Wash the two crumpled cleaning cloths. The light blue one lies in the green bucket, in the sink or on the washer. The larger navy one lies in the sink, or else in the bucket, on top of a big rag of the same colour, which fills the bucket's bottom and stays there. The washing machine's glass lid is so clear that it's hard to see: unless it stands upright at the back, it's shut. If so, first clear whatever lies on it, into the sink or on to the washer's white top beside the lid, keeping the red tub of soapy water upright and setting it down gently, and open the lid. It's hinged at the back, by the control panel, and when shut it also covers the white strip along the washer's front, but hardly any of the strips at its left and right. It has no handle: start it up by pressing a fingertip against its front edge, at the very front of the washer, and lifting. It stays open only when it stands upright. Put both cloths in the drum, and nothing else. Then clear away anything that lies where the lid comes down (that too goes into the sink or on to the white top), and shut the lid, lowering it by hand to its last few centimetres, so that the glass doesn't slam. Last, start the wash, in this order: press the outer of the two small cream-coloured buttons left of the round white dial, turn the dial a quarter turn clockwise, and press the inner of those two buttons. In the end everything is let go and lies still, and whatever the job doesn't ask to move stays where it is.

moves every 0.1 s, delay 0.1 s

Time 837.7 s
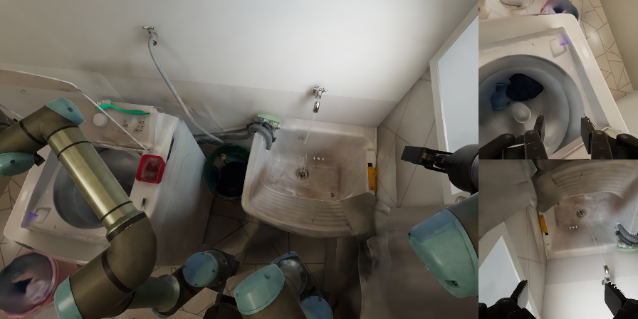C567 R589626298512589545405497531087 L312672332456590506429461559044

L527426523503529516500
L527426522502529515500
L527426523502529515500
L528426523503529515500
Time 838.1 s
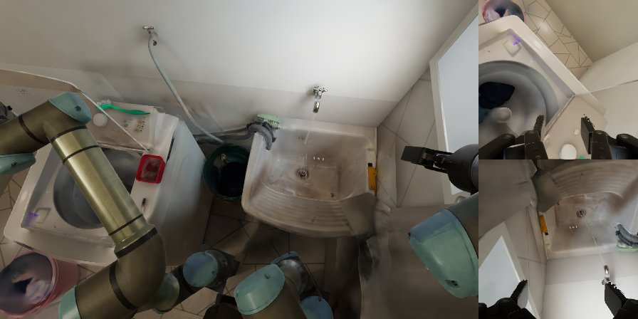C567 R589626298512589545405497531087 L321645340446580527464449578044

L528431526503528515500
L527435529503527514500
L525448539502522511500
L524459546501519509500
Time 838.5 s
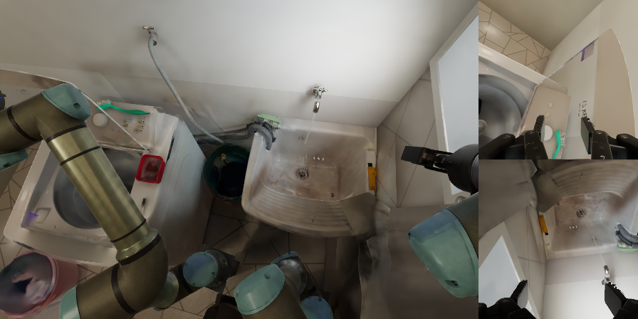C567 R589626298512589545405497531087 L331621350445568549501443582044

L520477549501512506500
L515489547500508504500
L508499535500503502500
L505501525
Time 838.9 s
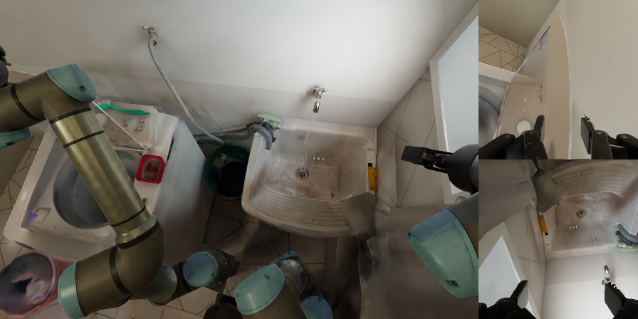C567 R589626298512589545405497531087 L337614367448565555515443581044

L501503511
L500502506
hold
hold
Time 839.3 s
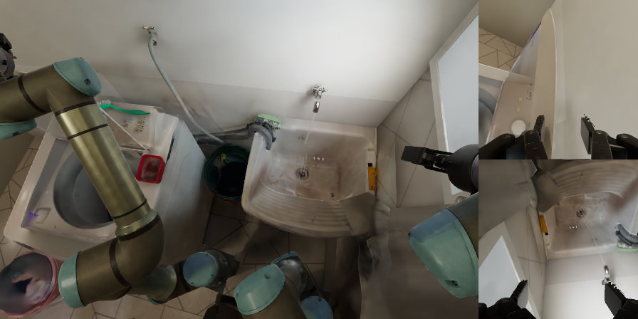C567 R589626298512589545405497531087 L338615370448565555515443581044

hold
L499504501
L499507501
L500514502
L500516501
L501519502
